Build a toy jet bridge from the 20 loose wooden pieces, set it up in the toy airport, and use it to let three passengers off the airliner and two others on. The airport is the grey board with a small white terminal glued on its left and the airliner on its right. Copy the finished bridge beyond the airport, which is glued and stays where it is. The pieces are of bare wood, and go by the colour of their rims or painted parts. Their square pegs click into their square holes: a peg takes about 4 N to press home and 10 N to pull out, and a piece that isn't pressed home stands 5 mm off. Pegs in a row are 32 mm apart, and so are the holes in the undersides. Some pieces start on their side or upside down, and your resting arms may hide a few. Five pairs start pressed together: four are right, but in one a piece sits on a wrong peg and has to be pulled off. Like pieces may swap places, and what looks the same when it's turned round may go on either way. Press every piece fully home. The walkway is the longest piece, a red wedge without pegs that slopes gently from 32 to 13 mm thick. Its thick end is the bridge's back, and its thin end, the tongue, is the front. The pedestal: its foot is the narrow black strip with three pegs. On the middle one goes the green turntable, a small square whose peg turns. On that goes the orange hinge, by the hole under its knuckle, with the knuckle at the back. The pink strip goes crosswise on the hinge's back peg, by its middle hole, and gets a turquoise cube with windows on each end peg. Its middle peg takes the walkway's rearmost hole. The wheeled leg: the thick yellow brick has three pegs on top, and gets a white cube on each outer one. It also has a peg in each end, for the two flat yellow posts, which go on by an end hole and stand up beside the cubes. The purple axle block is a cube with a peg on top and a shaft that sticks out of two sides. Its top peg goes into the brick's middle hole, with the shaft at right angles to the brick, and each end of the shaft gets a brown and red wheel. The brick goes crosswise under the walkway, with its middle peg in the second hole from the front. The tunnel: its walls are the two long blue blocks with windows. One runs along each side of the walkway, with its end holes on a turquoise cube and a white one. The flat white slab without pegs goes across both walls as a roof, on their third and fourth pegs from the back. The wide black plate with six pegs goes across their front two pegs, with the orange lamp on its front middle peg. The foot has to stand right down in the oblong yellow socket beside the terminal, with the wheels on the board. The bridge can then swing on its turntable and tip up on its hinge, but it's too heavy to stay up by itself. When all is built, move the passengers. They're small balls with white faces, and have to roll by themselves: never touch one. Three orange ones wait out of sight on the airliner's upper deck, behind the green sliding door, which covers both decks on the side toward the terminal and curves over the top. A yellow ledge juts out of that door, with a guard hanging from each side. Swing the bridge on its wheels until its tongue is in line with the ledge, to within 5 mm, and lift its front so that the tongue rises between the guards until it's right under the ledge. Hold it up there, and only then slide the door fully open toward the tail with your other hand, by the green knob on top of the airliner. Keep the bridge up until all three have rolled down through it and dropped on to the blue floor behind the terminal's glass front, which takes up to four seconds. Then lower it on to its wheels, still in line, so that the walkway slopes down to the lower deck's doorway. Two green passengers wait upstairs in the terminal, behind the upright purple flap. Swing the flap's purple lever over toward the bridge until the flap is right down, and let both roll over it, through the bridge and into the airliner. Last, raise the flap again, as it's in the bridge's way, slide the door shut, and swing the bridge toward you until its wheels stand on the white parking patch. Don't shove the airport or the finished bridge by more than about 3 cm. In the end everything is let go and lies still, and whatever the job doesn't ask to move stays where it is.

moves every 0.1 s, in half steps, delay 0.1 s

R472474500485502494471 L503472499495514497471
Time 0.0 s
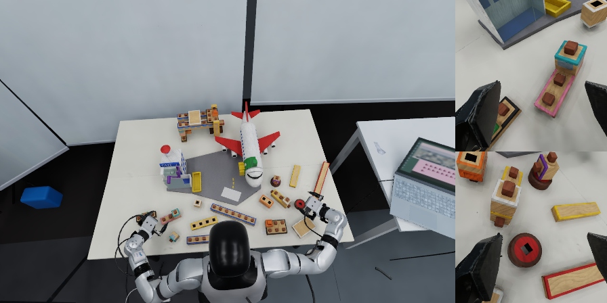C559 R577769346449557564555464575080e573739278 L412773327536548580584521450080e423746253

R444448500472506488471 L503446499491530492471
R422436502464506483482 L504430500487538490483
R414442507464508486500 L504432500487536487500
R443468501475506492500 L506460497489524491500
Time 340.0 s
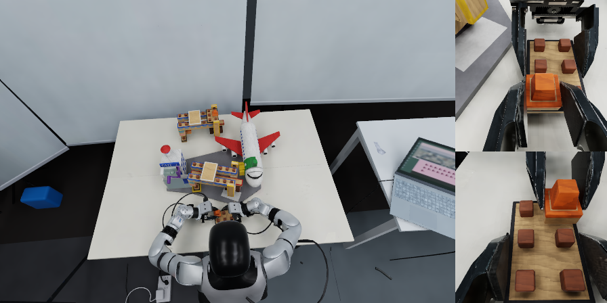C559 R483787331414549484481500598063e552742310 L478782334584553515520497402031e424745285

R518530497494504487490 L508474507507502492490
R519532495494504487490 L509478505506502494490
R520534493492504486490 L510482503506502494490
R521536492492504486490 L511486502505502496490
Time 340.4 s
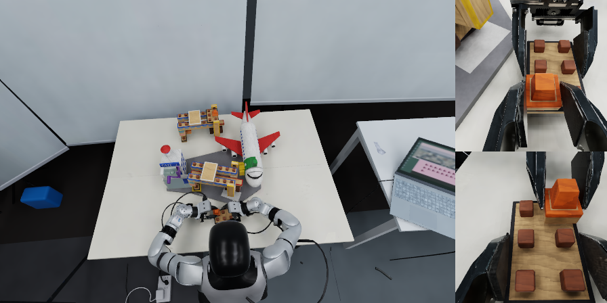C559 R482786332413548485481498598063e552742310 L477780335584552516520498402031e424744285

R521538492490504485490 L509490501505502496490
R521538492490504485490 L509492501
R521540492490504485490 L507492500
R522540490490504485490 L507494500
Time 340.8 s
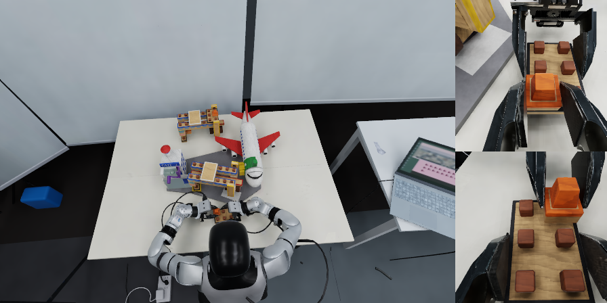C559 R483786332413547485481497598063e552742310 L477780335584551516520499402031e424744285

R521540489490504485490 L505496499
R521540489490504485490 L505496499
R521540489490504485490 L504496498
R521540489490504485490 L503498499
R521538489490504485490 L501498498500502500490
R521538489490504485490 L499500497499500502490
R521538489490504485490 L498500499500500504490
R521536489490506485490 L498502499
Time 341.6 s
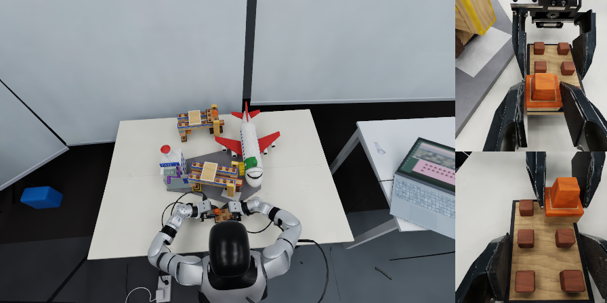C559 R483785333413547485481497598063e552741310 L477779335584551517520500402031e424744285

R521536489490506485490 L497504498
R519536488489504484490 L496504500
R519538488489504484490 L496504500
R519538491490504485490 L496504500
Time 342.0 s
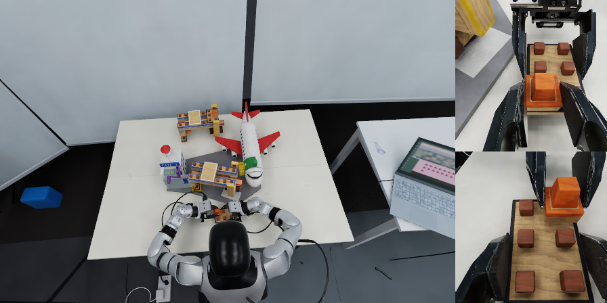C559 R483785332413548485481497598063e553741310 L478779335584551517520500402031e423744285

R519538491490504485490 L496504500
R519538491490504485490 L496504500
R519538491490504485490 L496504500
R519538491490504485490 L496504500
R519538491490504485490 L496504500
R519542491490504485490 L496506500500498504490
R519546491490504485490 L496510500
R519548491490504485490 L497510501
R521550489490504485490 L498512499
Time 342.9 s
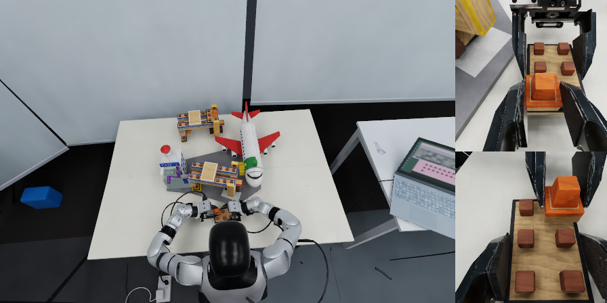C559 R483787332414549485481498598063e552741310 L479776335586549517517504402031e423744285

R512536491493502491490 L474550496483488513490
R512538491493504491490 L472558493479486516490
R513540489493504491490 L472560493479486516490
R512542491494504490490 L470562492479486516490
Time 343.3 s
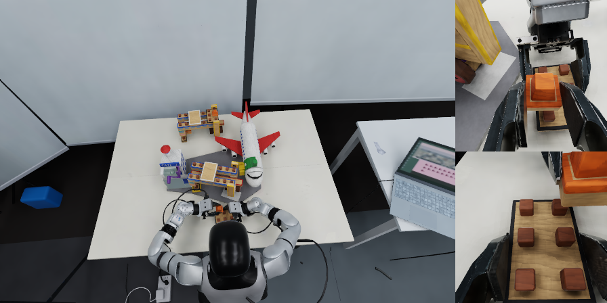C559 R484788332415549483480500598063e552742310 L481773336587545517515508402031e424744286

R512540491494504490490 L473560491480486514490
R514540492494504487490 L471560490482488515490
R514538492494506487490 L472558488482488515490
R515538490494506487490 L472556488482488515490
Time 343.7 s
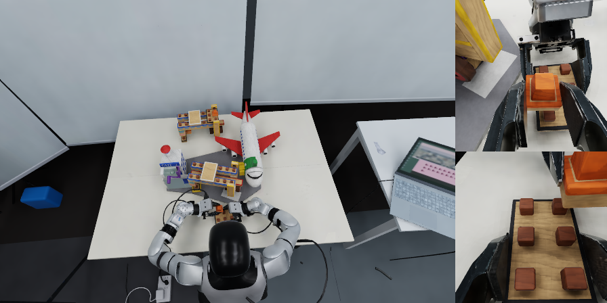C559 R483788332414548483480499598063e551743310 L481774337587545518517508402031e424744286

R514538492494506487490 L472556488479488516490
R514538492494506487490 L472556488479490516490
R515538490494504487490 L477544491486492512490
R515538490494504487490 L484528495490494508490
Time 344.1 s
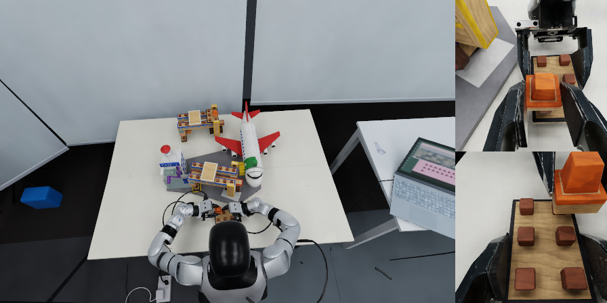C559 R483788332414548483480499598063e551743310 L479778336585550518519503402031e424744285

R515538490494504487490 L492514498495496504490
R515538490494506487490 L496506500
R515538490494506487490 L496506500
R515538490494504487490 L496506500
R505514499498502496490 L498496499
R495488504502500504490 L503488499500500500490
